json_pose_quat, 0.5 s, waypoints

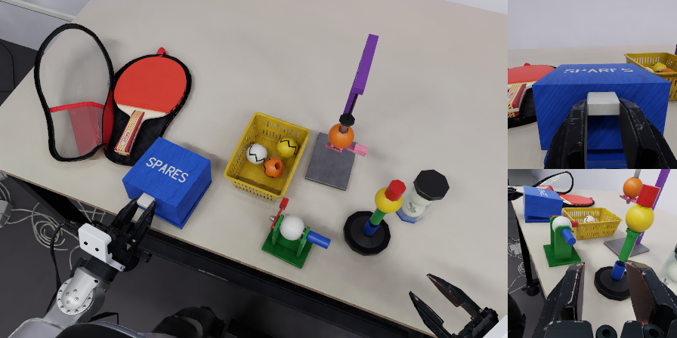R 279 -216 133, 45 89 -11, 89 -43 16, 31. L 235 221 72, 100 -3 9, -3 -100 0, 22. Camera 74 -59 687, 43 21 -88, 44 -90 0
{"right": {"position": [0.279, -0.216, 0.133], "rotation": [0.301, -0.600, -0.442, -0.595], "gripper": 0.031}, "left": {"position": [0.235, 0.221, 0.072], "rotation": [0.012, 0.676, -0.009, 0.737], "gripper": 0.022}}

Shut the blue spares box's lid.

{"right": {"position": [0.279, -0.216, 0.134], "rotation": [0.301, -0.600, -0.443, -0.595], "gripper": 0.032}, "left": {"position": [0.228, 0.201, 0.061], "rotation": [0.024, 0.689, -0.020, 0.724], "gripper": 0.012}}
